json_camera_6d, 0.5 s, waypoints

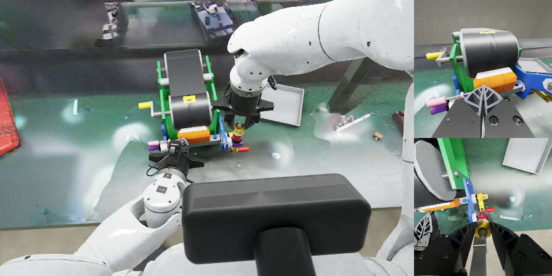R 87 -29 778, -2 54 84, 100 3 0, 27. L -70 9 846, 11 -57 81, 99 11 -6, 0. Camera 872, 0 -50 -87
{"right": {"position": [0.087, -0.029, 0.778], "rotation": [0.023, -0.842, 0.538, 1.000, 0.028, 0.002], "gripper": 0.027}, "left": {"position": [-0.070, 0.009, 0.846], "rotation": [0.056, -0.815, -0.577, 0.992, 0.108, -0.057], "gripper": 0.000}}

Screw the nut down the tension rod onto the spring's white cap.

{"right": {"position": [0.087, -0.028, 0.778], "rotation": [0.587, -0.676, 0.445, 0.810, 0.501, -0.305], "gripper": 0.000}, "left": {"position": [-0.069, 0.009, 0.847], "rotation": [0.054, -0.814, -0.578, 0.993, 0.105, -0.056], "gripper": 0.000}}
